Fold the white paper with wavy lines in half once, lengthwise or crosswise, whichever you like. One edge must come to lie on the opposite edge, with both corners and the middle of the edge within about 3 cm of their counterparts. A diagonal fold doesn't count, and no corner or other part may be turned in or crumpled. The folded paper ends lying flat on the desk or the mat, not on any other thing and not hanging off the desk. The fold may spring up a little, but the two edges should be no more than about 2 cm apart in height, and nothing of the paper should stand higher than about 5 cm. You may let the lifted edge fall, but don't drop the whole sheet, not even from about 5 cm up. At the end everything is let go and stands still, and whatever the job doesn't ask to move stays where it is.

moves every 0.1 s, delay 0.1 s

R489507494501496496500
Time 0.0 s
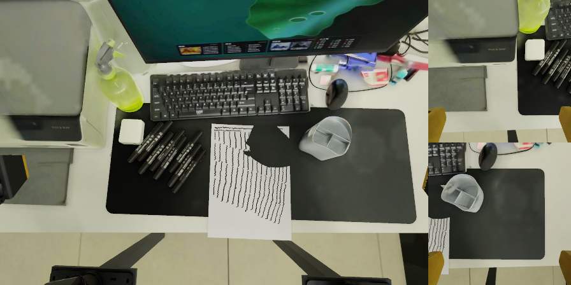C579 R592594258502589546600499498094 L416592263501588547600501496094

R478515487502492493500
R481510488503493493500
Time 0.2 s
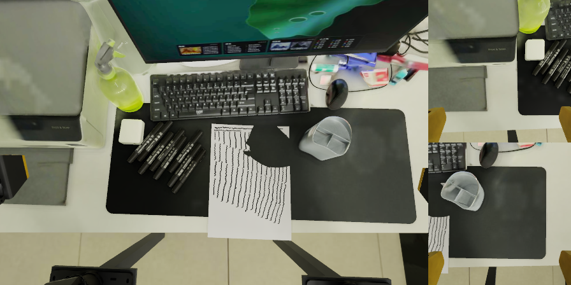C579 R590596257501589545600498501094 L416592263501588547600501496094

R481506486505493491495
R478509487506492490495
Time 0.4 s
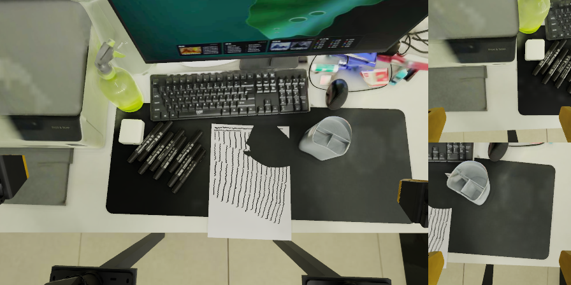C579 R585599254502588547599494508093 L416592263501588547600501496094

R473516483505491489500
R474516482506492488500
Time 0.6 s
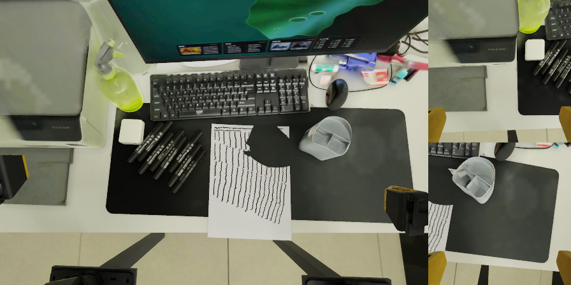C579 R581602252502588548598490515090 L416592263501588547600501496094

R475516483506493488500
R476516484506493488500
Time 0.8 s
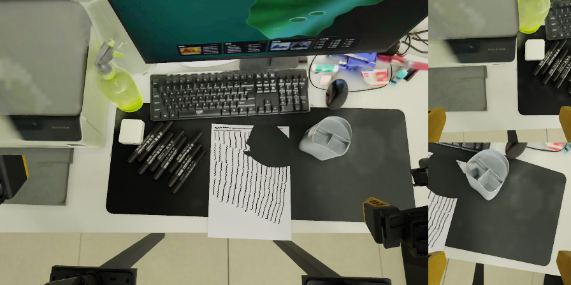C579 R575605248503587550596484523090 L416592263501588547600501496094

R477517485507494488494
R478517486508495488494
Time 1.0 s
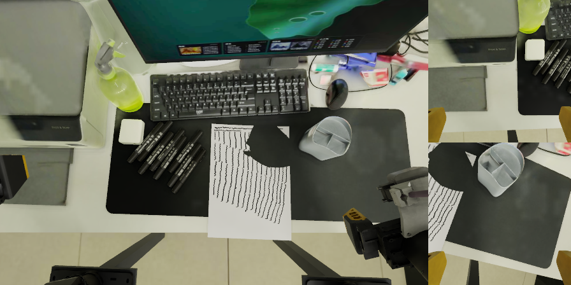C579 R568611244504586551591476533087 L416592263501588547600501496094

R479516487508496489500
R479515489509496489500
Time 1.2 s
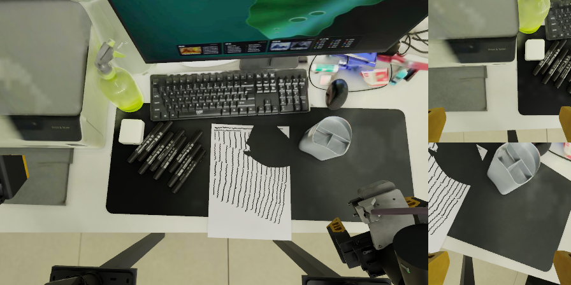C579 R564614241506585552588471538085 L416592263501588547600501496094

R478515490510496490500
R478515491510496490500
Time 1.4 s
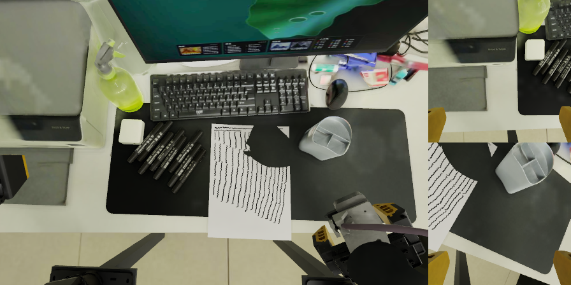C579 R558619237508583555581463545085 L416592263501588547600501496094

R477516492510496490494
R476518493511495491494
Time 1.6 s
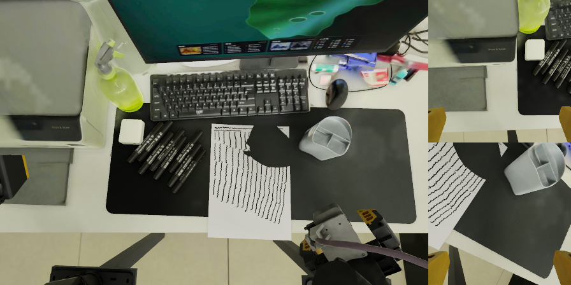C579 R555622235509582557577458548084 L416592263501588547600501496094

R476517493510495492500
R476517493510494492500
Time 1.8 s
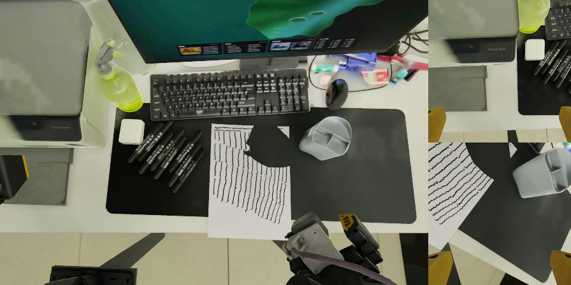C579 R550626233511580559570452552080 L416592263501588547600501496094

R474519494510492492500
R476518494510492493500
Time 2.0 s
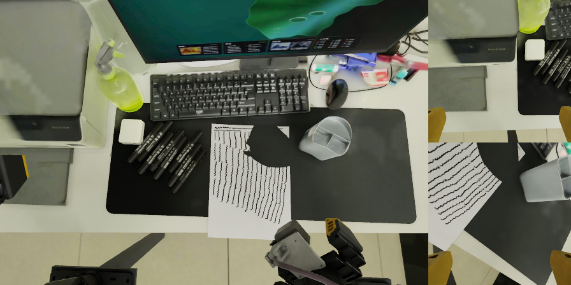C579 R546630231512578562564446555080 L416592263501588547600501496094

R477520494509491492494
R476521494509490491494
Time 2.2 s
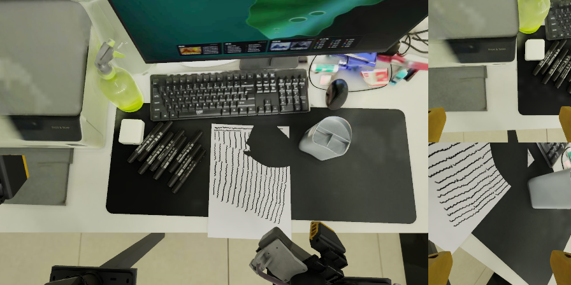C579 R540635229512575565556441558077 L416592263501588547600501496094

R479519496508491492500
R479521496508490491500
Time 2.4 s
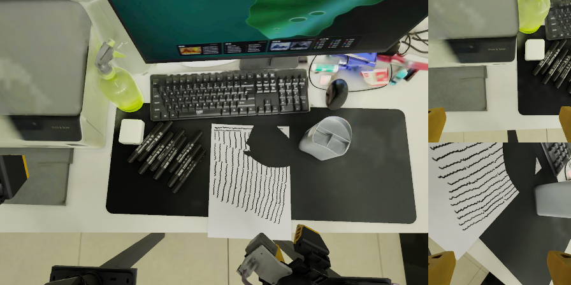C579 R536640227512573568548436560075 L416592263501588547600501496094

R477523496509488490500
R481521497508489490500
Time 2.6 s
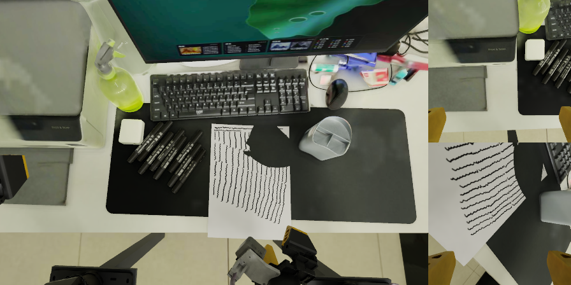C579 R532645226511571570542433561075 L416592263501588547600501496094

R484522499508487489493
R482525500508485488493
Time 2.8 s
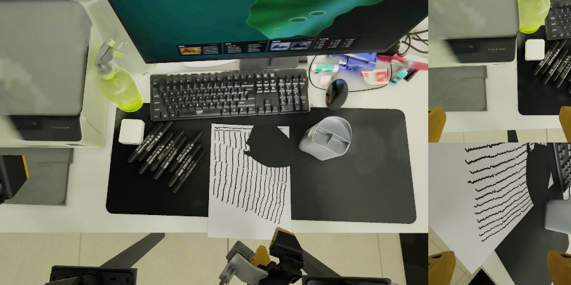C579 R530649225511569572536430562073 L416592263501588547600501496094

R486520500507486488500
R489523501507485486500
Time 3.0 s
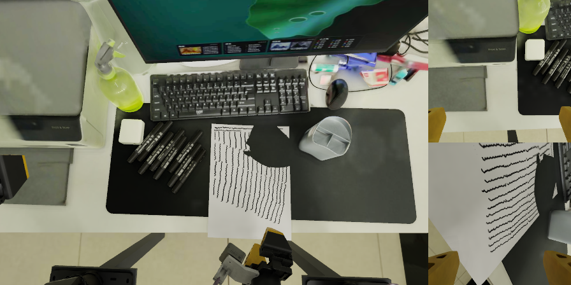C579 R527654225509567574529427563068 L416592263501588547600501496094

R488523503508485488500
R491521503508486487500
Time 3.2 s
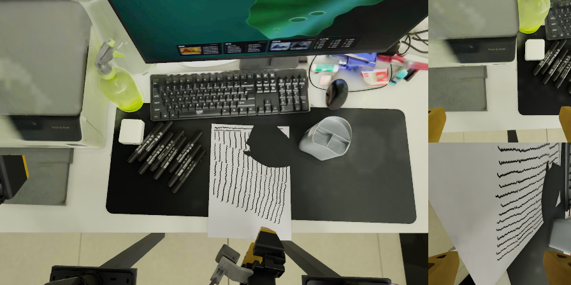C579 R525658224507565575521425563068 L416592263501588547600501496094

R496518504506489488500
R496514505506492492500
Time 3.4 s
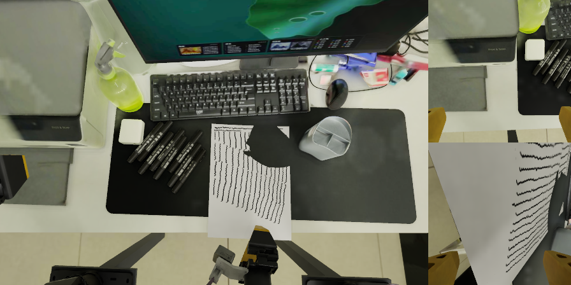C579 R524663225506564577513423563068 L416592263501588547600501496094

R497513505505494494500
R499511505505495495500
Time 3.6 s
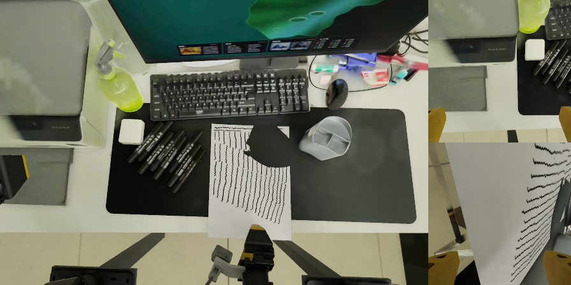C579 R523666225505563578508422562068 L416592263501588547600501496094

R498508505504496496500
R499506505504497497500
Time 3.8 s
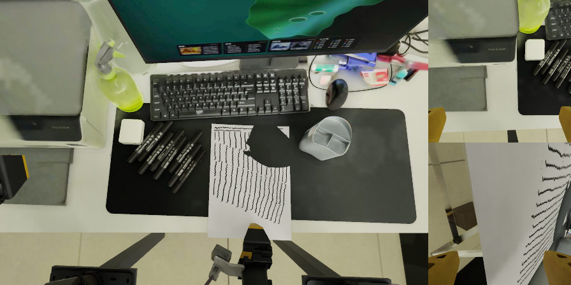C579 R523669225504562578505422562068 L416592263501588547600501496094

R499505505504498497500
R499505505504498497500
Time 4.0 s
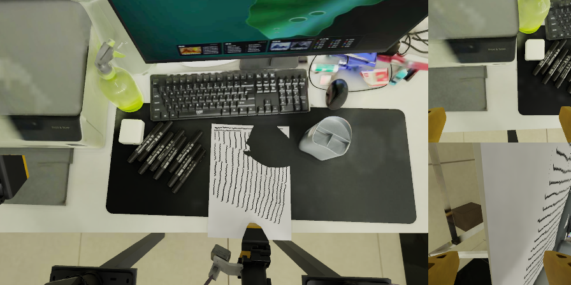C579 R523671225503562578503422562068 L416592263501588547600501496094

R499505505504498498500
R499503505504499498500
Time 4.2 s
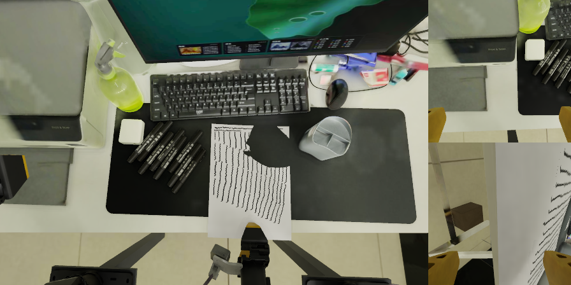C579 R522672225503562579502421562068 L416592263501588547600501496094

R501500505504499498500
R500498505503500499500
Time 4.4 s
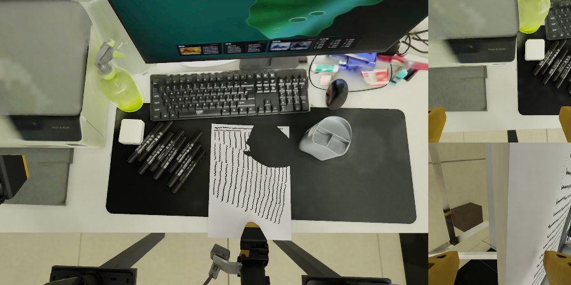C579 R522673225503562579501421562068 L416592263501588547600501496094

R499497505503500500500
R499497505503500500500
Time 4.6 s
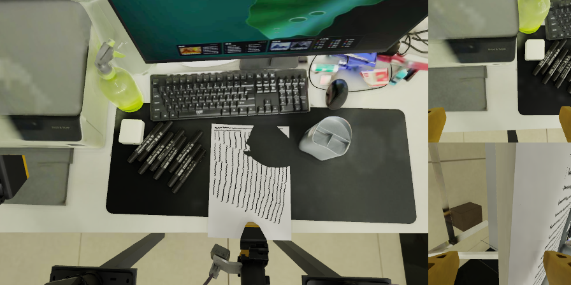C579 R522673225503562579500421562068 L416592263501588547600501496094

R499497505503501500500
R500497504503501500500
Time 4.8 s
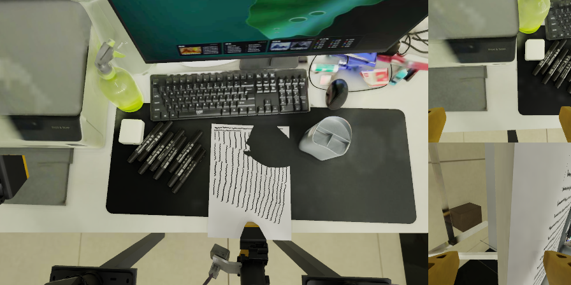C579 R522673226503561579500421561068 L416592263501588547600501496094

R500498503
R499498502
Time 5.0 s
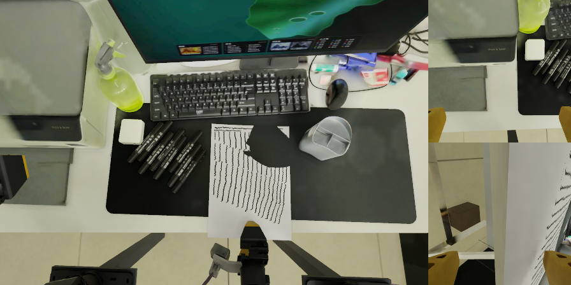C579 R523673226503560580500420560068 L416592263501588547600501496094

hold
hold
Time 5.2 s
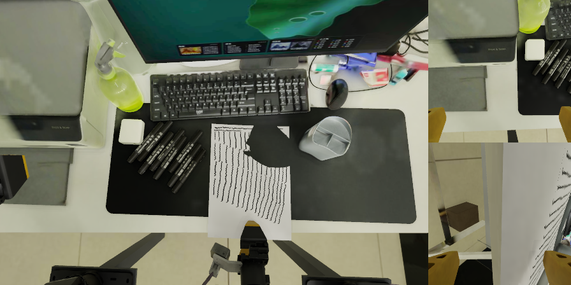C579 R523672227503559581500419559068 L416592263501588547600501496094

hold
hold
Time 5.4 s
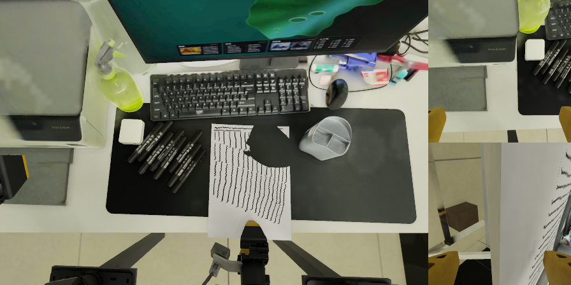C579 R523672227504559581500419559068 L416592263501588547600501496094

R498503499
R497506499
R496508499
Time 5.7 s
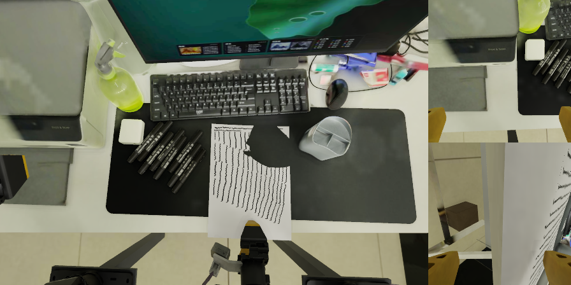C579 R523673227504559581499419559068 L416592263501588547600501496094

R496505499
R496504499
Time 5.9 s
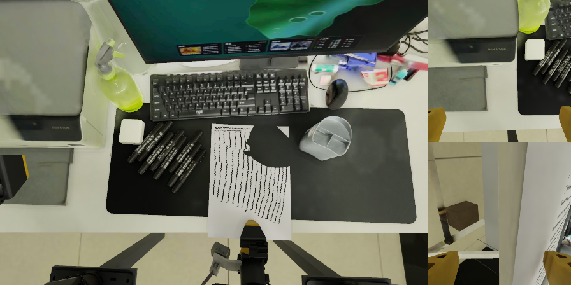C579 R523674227504559581499419559068 L416592263501588547600501496094

R495506499
R495508498
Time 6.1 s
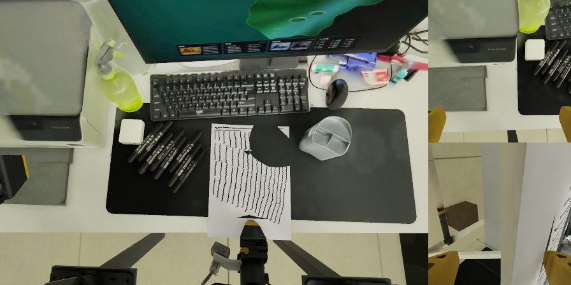C579 R523675227504558581499418558068 L416592263501588547600501496094

R496508497
R500500500500500500500
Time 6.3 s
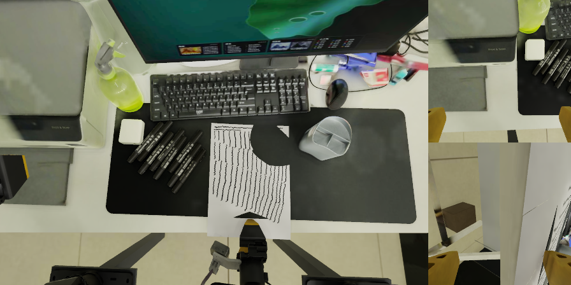C579 R523675228504556583499417556068 L416592263501588547600501496094

R500500500500500500500
hold
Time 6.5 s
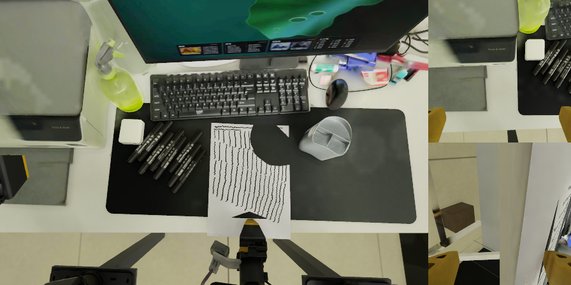C579 R523675228504556583499417556068 L416592263501588547600501496094

hold
R501502494499500500493
R502503489499500500493
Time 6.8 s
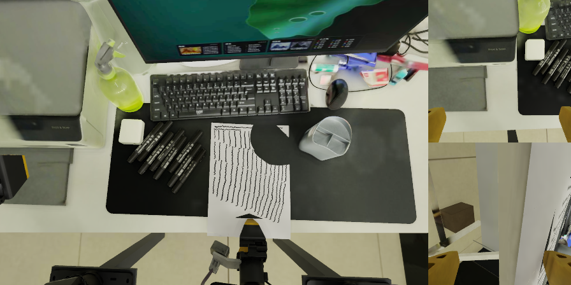C579 R523675228504555583499417555067 L416592263501588547600501496094

R502503482499500501493
R502504476
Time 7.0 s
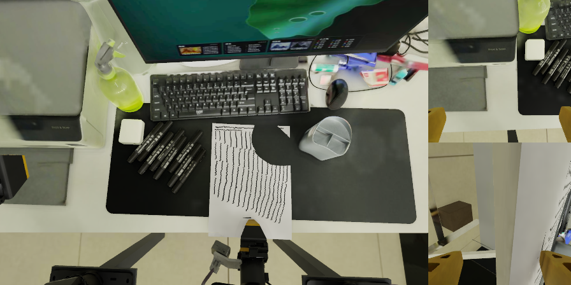C579 R524674227506554584498416554062 L416592263501588547600501496094

R500504475497500504495
R498503475496501505500
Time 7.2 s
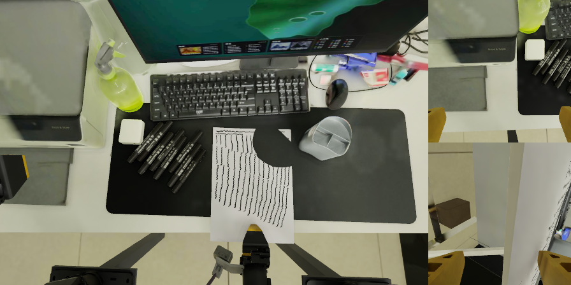C579 R525674224506553585495415553058 L416592263501588547600501496094

R496496485502502505500
R495489494508501505500
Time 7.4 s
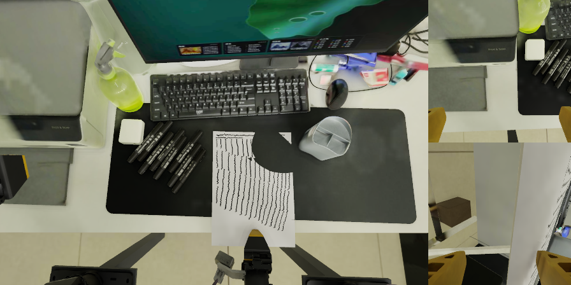C579 R526674222506553585495415553057 L416592263501588547600501496094

R494484502513501506491
R493480505517500505491
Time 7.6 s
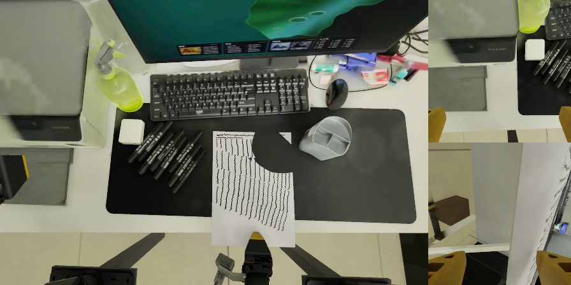C579 R526673221507550586496414550055 L416592263501588547600501496094

R492481505519499505483
R491484503519498506487
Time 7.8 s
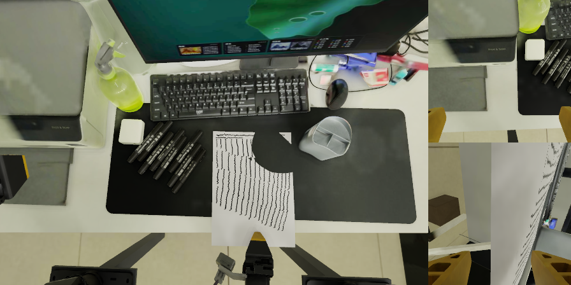C579 R527670223509542590495410543045 L416592263501588547600501496094

R491489501514497507479
R490492499508498508484
